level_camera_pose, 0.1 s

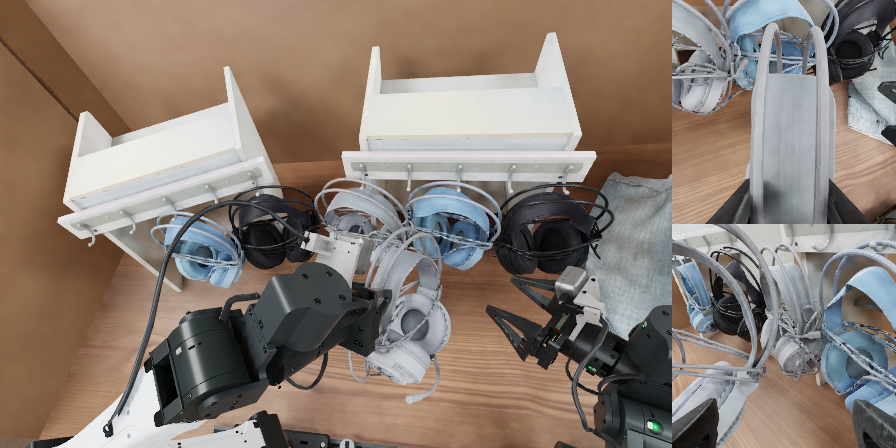R 159 565 218, -72 12 69, 70 17 70, 64. L -31 481 202, 53 63 57, 84 -29 -46, 31. Camera 859, -14 82 55, 99 17 0
R540641304428512569570517570064 L492620301553563557584471454031

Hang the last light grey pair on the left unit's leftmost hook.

R540641304428512569570517570065 L498621300551562559583480448000
